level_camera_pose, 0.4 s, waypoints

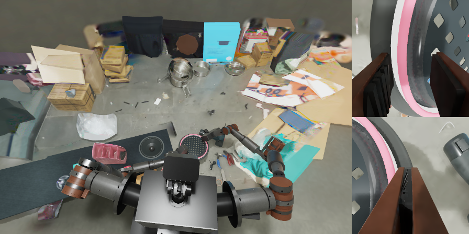R 263 1349 747, -40 86 31, 78 15 60, 0. L 93 1347 589, 43 82 38, 61 -57 54, 28. Camera 1540, 2 82 57, 100 -2 0
R566837437460586531578515560000 L523837397543582538561443554028

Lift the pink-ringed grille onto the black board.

R561833437459586531579516559000 L519832398543582538562443553027
